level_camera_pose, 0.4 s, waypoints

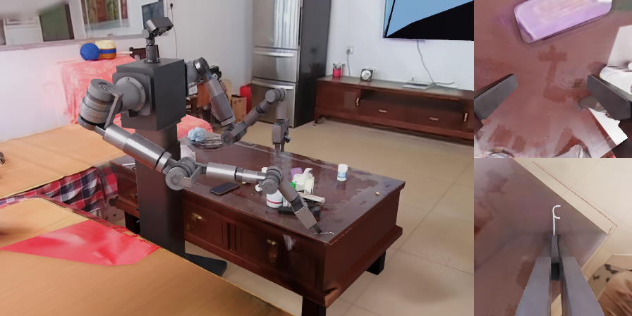R 312 856 1540, 60 80 5, 8 0 -100, 0. L 217 756 2155, 1 100 -1, -36 -1 -93, 80. Camera 873, 0 34 94, 100 0 0
R578714635560580505508500400000 L554689789501600499464499407080

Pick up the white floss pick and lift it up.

R575707637
